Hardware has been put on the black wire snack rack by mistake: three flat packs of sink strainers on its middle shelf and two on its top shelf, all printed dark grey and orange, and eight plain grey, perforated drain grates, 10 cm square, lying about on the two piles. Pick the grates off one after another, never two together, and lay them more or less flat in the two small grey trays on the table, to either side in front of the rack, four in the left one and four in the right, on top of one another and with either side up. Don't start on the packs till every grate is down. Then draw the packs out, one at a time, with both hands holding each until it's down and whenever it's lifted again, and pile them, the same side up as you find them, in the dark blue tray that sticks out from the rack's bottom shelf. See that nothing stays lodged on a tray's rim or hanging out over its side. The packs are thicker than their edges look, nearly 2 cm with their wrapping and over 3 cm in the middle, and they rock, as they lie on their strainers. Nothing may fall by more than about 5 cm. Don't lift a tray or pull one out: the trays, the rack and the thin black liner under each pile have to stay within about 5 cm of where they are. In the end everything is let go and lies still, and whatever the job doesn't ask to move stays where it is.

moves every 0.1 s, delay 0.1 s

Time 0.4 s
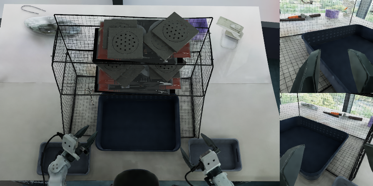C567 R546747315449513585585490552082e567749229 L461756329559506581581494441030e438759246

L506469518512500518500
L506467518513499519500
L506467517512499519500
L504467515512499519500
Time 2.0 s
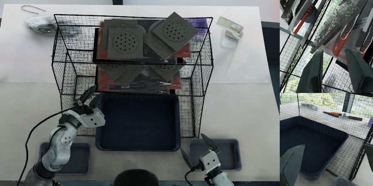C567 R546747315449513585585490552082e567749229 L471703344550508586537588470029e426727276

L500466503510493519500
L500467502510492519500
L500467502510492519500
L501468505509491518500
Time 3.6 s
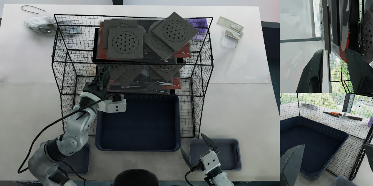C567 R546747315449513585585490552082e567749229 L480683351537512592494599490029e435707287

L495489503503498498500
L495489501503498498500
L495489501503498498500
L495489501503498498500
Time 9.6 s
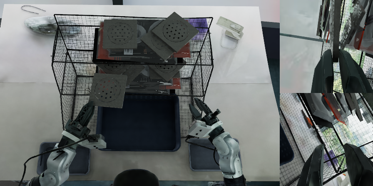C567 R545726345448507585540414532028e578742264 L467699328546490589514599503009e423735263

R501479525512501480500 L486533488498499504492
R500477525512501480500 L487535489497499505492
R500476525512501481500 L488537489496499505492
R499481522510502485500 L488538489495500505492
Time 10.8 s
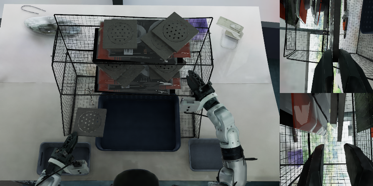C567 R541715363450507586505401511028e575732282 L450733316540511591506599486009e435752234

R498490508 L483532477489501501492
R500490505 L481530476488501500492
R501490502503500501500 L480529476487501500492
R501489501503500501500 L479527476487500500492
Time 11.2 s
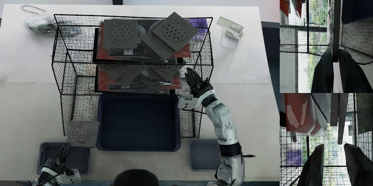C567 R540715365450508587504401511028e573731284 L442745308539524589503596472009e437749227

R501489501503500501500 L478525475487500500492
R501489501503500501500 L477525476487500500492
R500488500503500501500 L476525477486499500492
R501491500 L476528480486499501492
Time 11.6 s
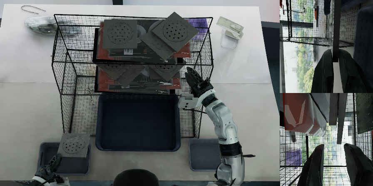C567 R540714365450507586504401510028e573731285 L433754301537537585503591459009e436745224

R501493500 L476530482486499501492
R501495500 L481532487488499501492
R501497500 L486535490489499501492
L493532494491500501492
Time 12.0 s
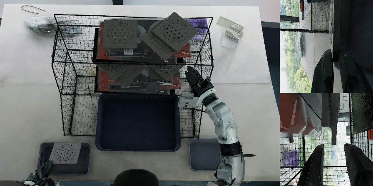C567 R540713365450505587504400509028e573731285 L425763298534547581502586449009e434745226

L497529495493500500492
L501522495495500500492
L502518495496500499492
L502511492489501500518
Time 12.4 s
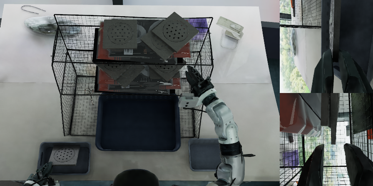C567 R540712365450505587504400508028e573731285 L423770298533551580502584446009e434746228

L501505490482501501518
L499494484486501500513
L499486482495501498500
L497487483
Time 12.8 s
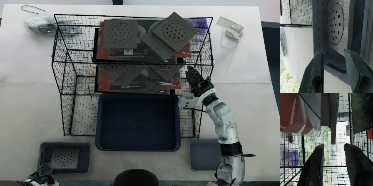C567 R540712365450505587504400508028e573731285 L422769295532560573501577436026e432742227

L499486488503502498500
L500487492504503498500
L501488493504502498500
L501490493503502499500
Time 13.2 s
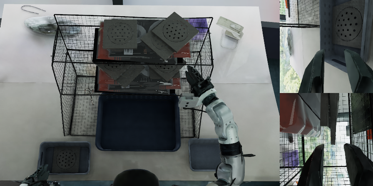C567 R540712365450505587504400508028e573731285 L421763293534555576500581441026e432740225

L501493493502501499500
L501494494502501498500
L502494495503501498500
L502494495503501498500
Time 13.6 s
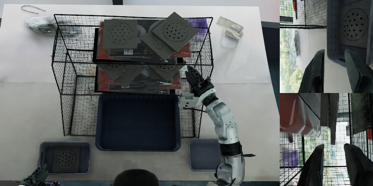C567 R540712365450505587504400508028e573731285 L422760293536550579499584446026e432740225

L502494496503501498500
L501497495
L501500495
L501502495
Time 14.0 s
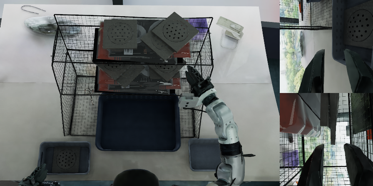C567 R540712365450505587504400508028e573731285 L422758293537547580500587450026e432740225

L501502495
L501502495
L502502495
L502502496
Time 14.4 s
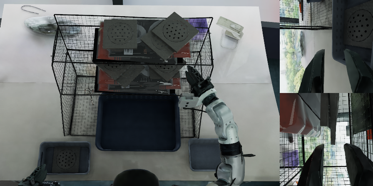C567 R540712365450505587504400508028e573731285 L422758293537547581500587450026e432740225

L502502497
L500502498
hold
hold
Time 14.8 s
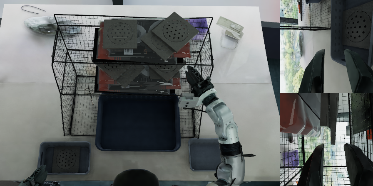C567 R540712365450505587504400508028e573731285 L422758292537547580500586449026e432739224

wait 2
R499501502
R497501505
R497502507
R496504508
R496504508
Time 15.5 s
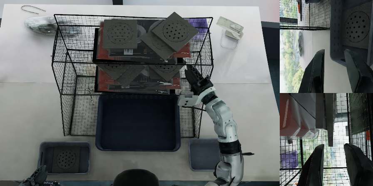C567 R539711367450505587505400508028e572730286 L422759292537548580501586449026e432739224

R496504508
R496504508
R496504508
R496503508
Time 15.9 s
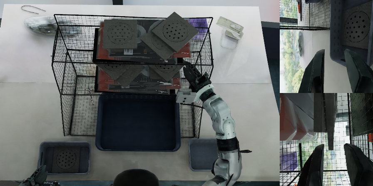C567 R538711369450505587505400508028e570730288 L422759292537548580501586449026e432739224

R496503507
R495503507
R495503508
R497502506501500500472
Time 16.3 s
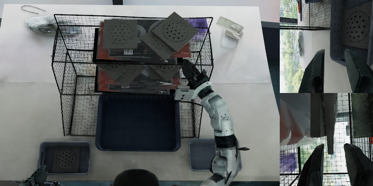C567 R536711372450505587505400508028e569729290 L422759292537548580501586449026e432739224

R498502503501500500472
R498500501502500501486
R498500500503500501492
R498499500504500502492
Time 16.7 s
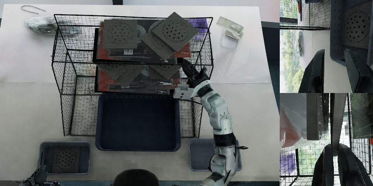C567 R536711372451503587506400506009e568729291 L422759292537548580501586449026e432739224

R499496500505500502492
R499491498506500503492
R499488497506500503492
R499491498504500502492
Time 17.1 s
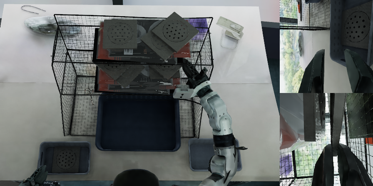C567 R536710372451497587508400502009e568730290 L422759292537548580501586449026e432739224

R499495499
hold
hold
hold
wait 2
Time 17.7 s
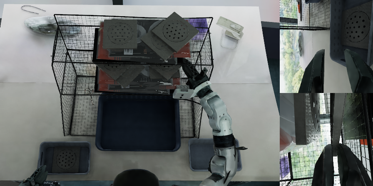C567 R536708372450495587510400499009e568730290 L422759292537548580501586449026e432739224

hold
hold
R504500491 L504496510501501501500
R508501483 L507493519503501501500
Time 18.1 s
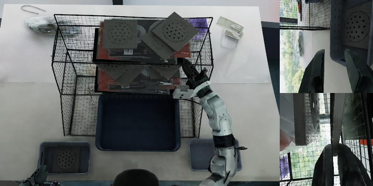C567 R536708371451494587509400499009e570731288 L422758292537547580500586449026e432740225

R513501473501500500492 L511491529504502501500
R516499468503500501492 L512491534505502501500
R519499467503500501492 L513489536504501501500
R520496467505500502492 L513489535504501501500
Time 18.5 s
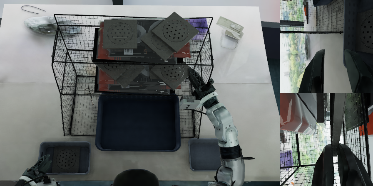C567 R542711363452495588509400500009e575734281 L425755302539543582498589454026e430741229

R522495467505501502492 L513488534504501501500
R522496467504502502492 L514486534504501501500
R523494468504503501492 L514485533504500501500
R523493468504504501492 L515483533504500501500
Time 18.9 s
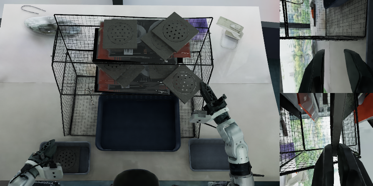C567 R553713351456493590511401497009e580736267 L431749316540539583497591459026e427742237

R524492468503505500492 L515481531504500501500
R524492468503506500492 L516479530504500501500
R524492468501509499492 L516478528504499501500
R524494467498511498492 L516476528505499501500
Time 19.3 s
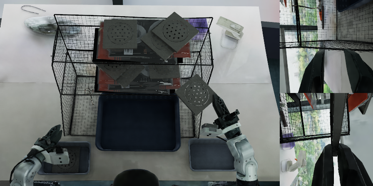C567 R562713340464491593510401494009e582737255 L436742327540535585496593464026e424741245

R523498468495514496492 L516475527505499501500
R524502468492517496492 L516474526504498501500
R521512471489518495492 L517473524504498501500
R520519473488518494492 L517471522504498501500
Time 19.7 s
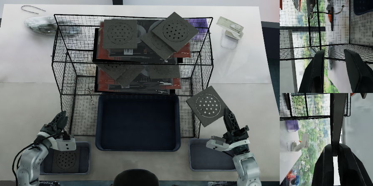C567 R570714329481501598505400502009e580738243 L442733336539531587494595468026e423737253

R519527477487516493492 L517469521504499500500
R519531479487514494492 L517469520503498500500
R517534480487512494492 L517469518503498500500
R517536481488510495492 L516469517503498500500
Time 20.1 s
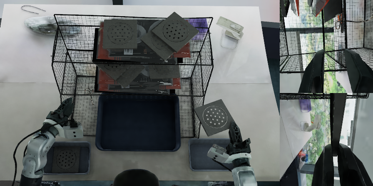C567 R575722322497514599500401514009e577739235 L448723342538528588494596472026e422731260

R516537481488509495492 L516470515503498500500
R516539482488508495492 L515471514503497500500
R514540482488507495492 L514472512502496500500
R513540481487507496492 L514471510502496501500
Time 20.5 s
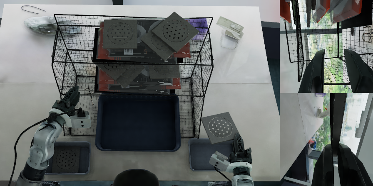C567 R582735315511526596496404526009e572740227 L455710348537524590494597476026e423724269

R513541480487507497492 L515469509502496501500
R514541480487507497492 L516469509503495501500
R513542480487507497492 L516468509503495501500
R512543479486507497492 L516468508503494501500
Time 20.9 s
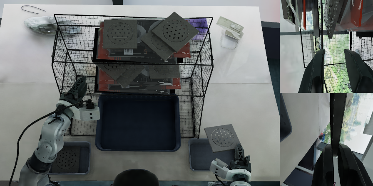C567 R586747309520536591495408538009e568740222 L463699350536522591494597478026e427719278

R510543479485507498492 L516467509503494501500
R508543480485508499492 L516467510503493501500
R505542485486508500492e490508498 L515471513503493501500
R503541487487508501492 L513474514503493501500
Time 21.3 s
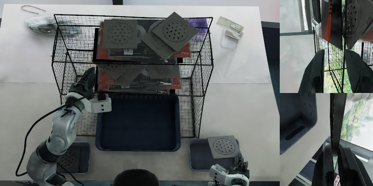C567 R589758304527546585496413549009e565741220 L469690352532521592494598480026e432714286

R501536493490505501492 L508480514503495501500
R501532495492503500492 L505483513503496500500
R501526496495502500492 L504486511504497500500
R501521496496501500492 L506485510504498501500
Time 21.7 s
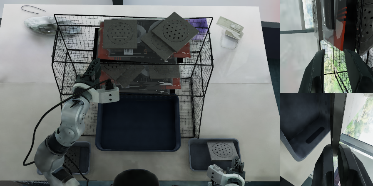C567 R590768304532552579500417555009e563745222 L473686358528522593495598479026e438710291

R498513492490500501518 L505485509505498501500
R496506489484500502518 L504485508505499501500
R493495483488500502513 L503485506505499500500
R492489481495500502500 L504485504504499500500
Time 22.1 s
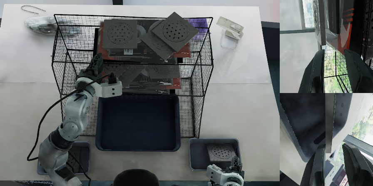C567 R589769302532560573499423563025e564745221 L474686362527522594495598479026e441709293

R493490482 L504486502504499501500
R494490489502498500500 L503486500505499501500
R496491492504498500500 L502486499505500501500
R497492493504497500500 L503485498505500501500
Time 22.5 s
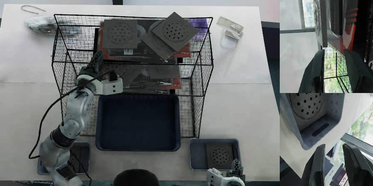C567 R588763299532556577499420560025e563742218 L474686363527522594495598479026e442708293

R498494494503497500500 L503486498504500500500
R498497494 L503486497504500500500
R499499495501499501500 L502490498503500500500
R500499495501499501500e494500496 L500494499
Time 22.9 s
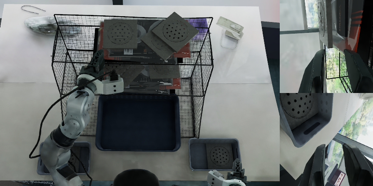C567 R588759299530551581496416554025e561741216 L475683363527520594494598481026e442708294

R500499495502499501500 L500496499
R500500495501499501500 L500497499
R499503495 L500498499
R500505494
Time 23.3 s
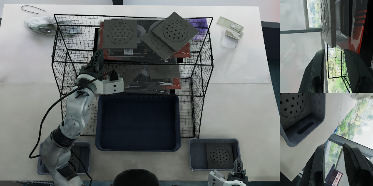C567 R588757299528546584495413549025e560741216 L475682362527519595494598482026e443707293

R500507493496501502500
R500508493496501502500
R500508494496501501500
R500508494496501501500
